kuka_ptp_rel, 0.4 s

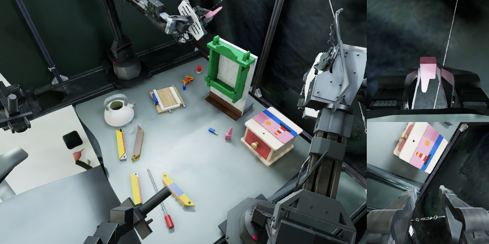R joints -56 -38 11 0 88 90, 188 -325 359, 37 26 -89, 72 52 46, 30. L joints 18 -7 23 80 84 111, 303 223 332, 95 23 -19, -9 81 57, 21. Camera -311 -529 794, 35 55 -76, 84 -55 -1

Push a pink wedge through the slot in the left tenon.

R: GRIP(30.2)
L: PTP_REL {A1 -3.97, A2 -0.35, A3 1.44, A4 2.79, A5 0.45, A6 12.35}
L: GRIP(0.0)
